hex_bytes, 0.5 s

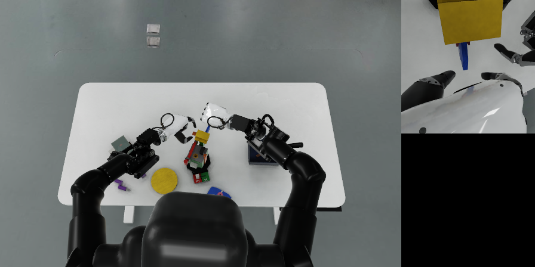R 18 1081 512, -17 97 15, -87 -22 43, 35, tips -19 112 203, -19 172 220, -32 110 174, -53 115 167, -72 125 156. L -51 1101 480, 72 68 -11, 30 -17 94, 39, tips 30 111 190, 32 184 200, 39 126 149, 60 131 142, 82 135 135. Camera 1221, -2 92 40, 100 2 0

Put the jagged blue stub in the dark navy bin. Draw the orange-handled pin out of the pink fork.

8847F586B8007FE7E8A3C80080080080080080080080080080080080080080080083B81085F8008008008C1800800800800800800800800800800800800800800800
